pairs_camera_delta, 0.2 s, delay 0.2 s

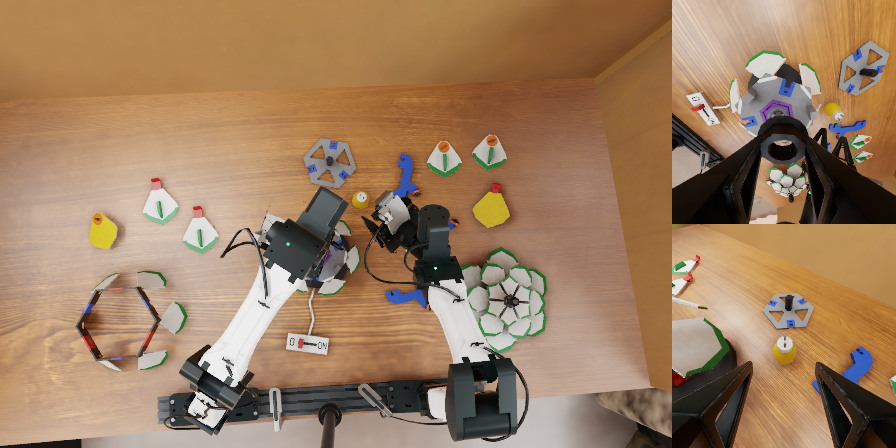R 95 -31 1032, -56 -51 65, 73 -68 9, 64. L -43 48 918, 7 7 100, 34 -94 4, 42. Camera 1115, 1 -12 -99

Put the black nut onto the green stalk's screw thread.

R: position x=+0 y=+0 z=+0 rotation rx=+0.1 ry=+0.0 rz=+0.0 grip=-1 | L: position x=+5 y=+11 z=+14 rotation rx=-1.9 ry=-1.5 rz=-1.3 grip=-42
